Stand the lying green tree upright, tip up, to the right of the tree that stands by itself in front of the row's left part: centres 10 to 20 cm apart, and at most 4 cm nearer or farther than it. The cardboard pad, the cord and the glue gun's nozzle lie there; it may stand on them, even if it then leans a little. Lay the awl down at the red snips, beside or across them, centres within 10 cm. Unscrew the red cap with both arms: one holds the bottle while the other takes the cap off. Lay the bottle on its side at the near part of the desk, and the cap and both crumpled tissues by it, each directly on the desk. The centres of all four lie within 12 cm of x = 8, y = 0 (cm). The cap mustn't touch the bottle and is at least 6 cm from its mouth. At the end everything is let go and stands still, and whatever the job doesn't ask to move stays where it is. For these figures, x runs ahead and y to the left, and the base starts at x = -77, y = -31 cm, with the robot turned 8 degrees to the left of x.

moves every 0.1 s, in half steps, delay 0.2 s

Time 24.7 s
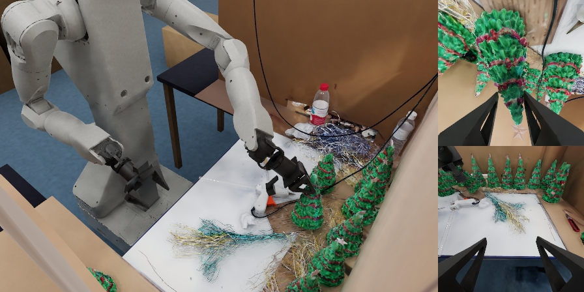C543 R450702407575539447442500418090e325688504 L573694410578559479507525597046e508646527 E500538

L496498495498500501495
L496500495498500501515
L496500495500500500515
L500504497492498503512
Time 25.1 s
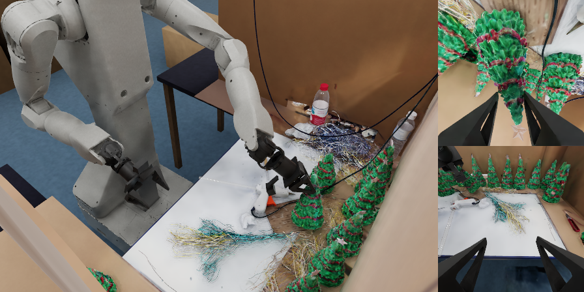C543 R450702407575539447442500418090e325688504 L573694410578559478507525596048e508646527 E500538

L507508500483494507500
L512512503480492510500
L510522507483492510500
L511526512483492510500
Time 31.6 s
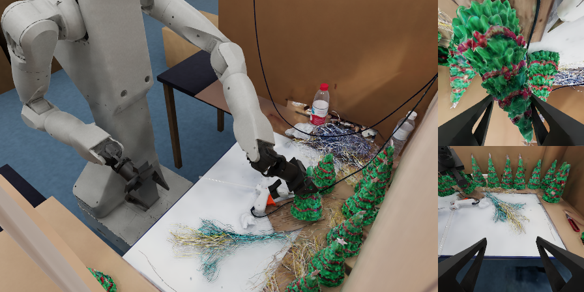C543 R450702407575539447442500418090e325688504 L576699415580560502490510599064e503644517 E500538

L492468441504512505510
L495468445504510505515
L497464445502510503510
L499462451498508501507
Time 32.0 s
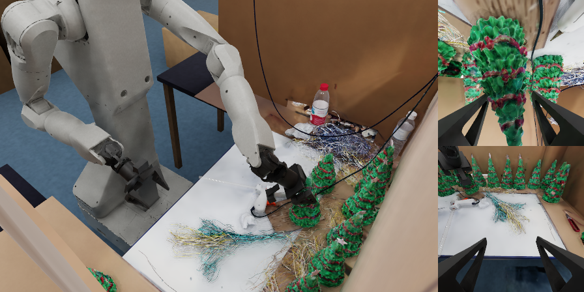C543 R450702407575539447442500418090e325688504 L573701409575566502496502600081e500642510 E500538

L500462458496506498500
L502464469495504496500
L506466474495504496500
L504466475493504497500
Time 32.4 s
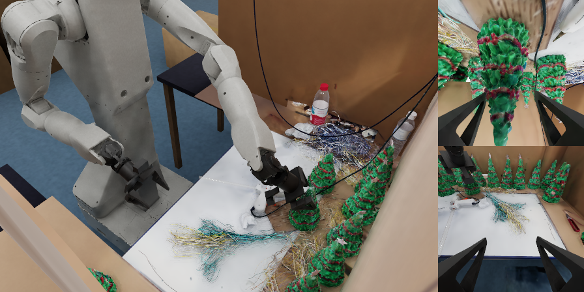C543 R450702407575539447442500418090e325688504 L572700406574567503498498600087e497641505 E500538

L503464473492504496500
L503464473492504496500
L503464473492504496500
L506470481495502496500
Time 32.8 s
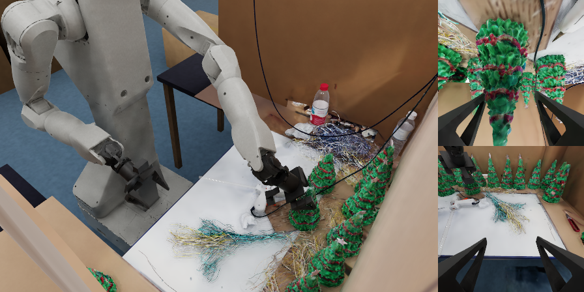C543 R450702407575539447442500418090e325688504 L572700406574567502498499600087e497640505 E500538

L503482488
L500492493
L498498497
hold
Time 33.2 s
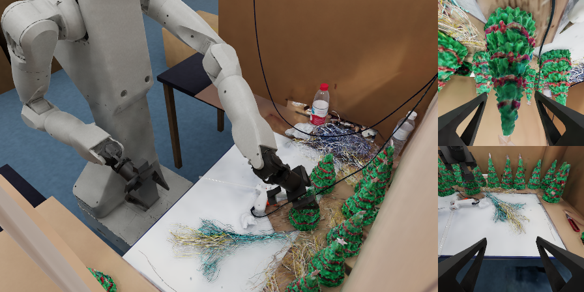C543 R450702407575539447442500418090e325688504 L573696403575566500499501600087e498639504 E500538

hold
L500508500
L499514498
L495524496
L490536497
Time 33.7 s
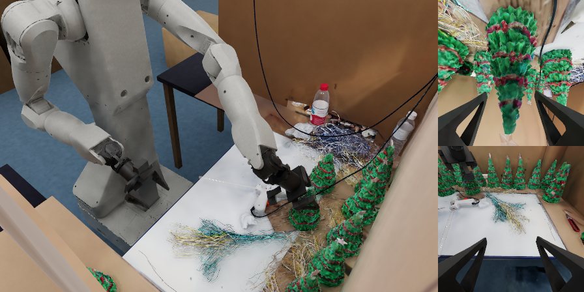C543 R450702407575539447442500418090e325688504 L573696403575566499499501600087e497639504 E500538

L488544497
L485546496
L488536497
L490528497
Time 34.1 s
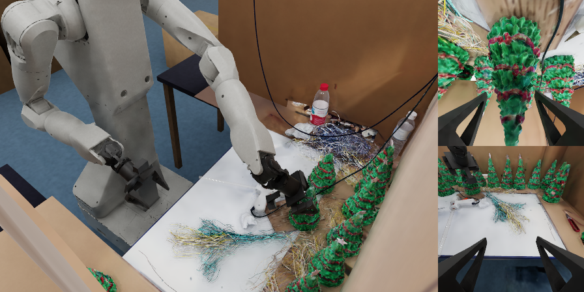C543 R450702407575539447442500418090e325688504 L572703402575566499499502600087e494641501 E500538

L494514499500500500494
L498506501502500499494
L500504503503500500488
L500504503501500502488
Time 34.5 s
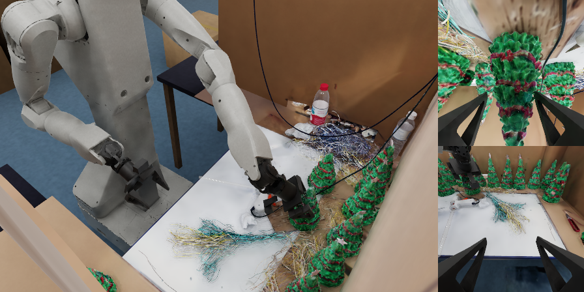C543 R450702407575539447442500418090e325688504 L571706402575566499499502600081e492642499 E500538

L498502501500500500488
L499502498500500500488
L499504498500500500488
L497502500500500500494
